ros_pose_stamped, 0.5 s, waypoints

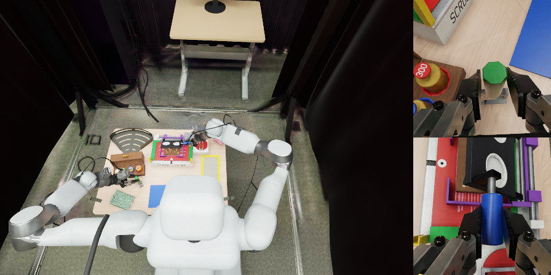R 556 92 162, 16 53 -83, 98 2 20, 20. L 342 371 93, 31 -59 -74, -88 -47 0, 24. Camera -104 -27 1366, 51 0 -86, 3 -100 2
right_pose: {position: {x: 0.5559, y: 0.0920, z: 0.1624}, orientation: {x: -0.649, y: -0.703, z: -0.260, w: 0.127}}
right_gripper: {position: 0.0203}
left_pose: {position: {x: 0.3416, y: 0.3710, z: 0.0933}, orientation: {x: 0.799, y: -0.481, z: 0.308, w: 0.187}}
left_gripper: {position: 0.0243}

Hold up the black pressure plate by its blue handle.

right_pose: {position: {x: 0.6236, y: 0.0910, z: 0.1909}, orientation: {x: -0.633, y: -0.708, z: -0.302, w: 0.080}}
right_gripper: {position: 0.0076}
left_pose: {position: {x: 0.3409, y: 0.3722, z: 0.0942}, orientation: {x: 0.800, y: -0.482, z: 0.304, w: 0.186}}
left_gripper: {position: 0.0541}
